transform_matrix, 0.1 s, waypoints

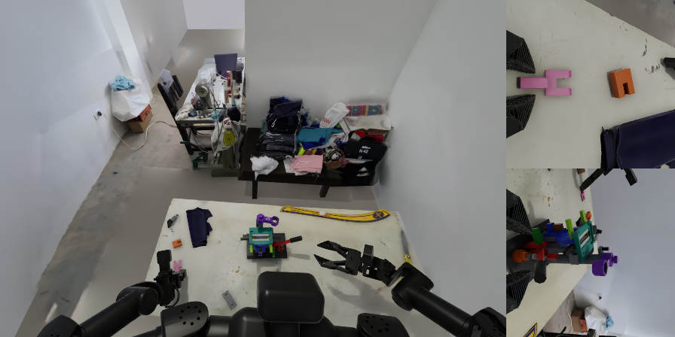R 348 -172 168, 35 89 -28, 93 -37 -1, 43. L 264 422 15, 49 13 -86, 26 -97 0, 27. Camera -62 75 1182, 63 3 -77, 7 -100 1
right matrix: 0.112 0.928 0.355 0.348 0.254 -0.372 0.893 -0.172 0.961 -0.010 -0.278 0.168; gripper: 0.043
left matrix: 0.834 0.260 0.487 0.264 0.227 -0.965 0.128 0.422 0.503 0.004 -0.864 0.015; gripper: 0.027

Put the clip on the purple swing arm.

right matrix: 0.111 0.927 0.359 0.348 0.251 -0.376 0.892 -0.172 0.962 -0.008 -0.274 0.168; gripper: 0.044
left matrix: 0.833 0.263 0.486 0.264 0.227 -0.965 0.133 0.423 0.504 0.000 -0.864 0.015; gripper: 0.000
